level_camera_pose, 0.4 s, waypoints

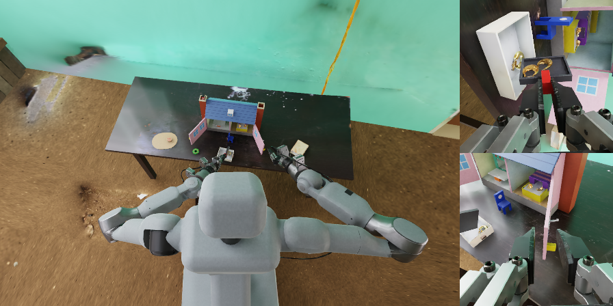R 206 1083 598, -38 50 78, 90 0 44, 23. L -21 1207 620, 51 41 76, 15 -91 40, 8. Camera 1274, 0 88 47, 100 -1 0
R552771400462550578590500544023 L495802405551541576515409540008

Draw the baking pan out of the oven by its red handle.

R552771400462550577590500544024 L493803406551538577487414550000
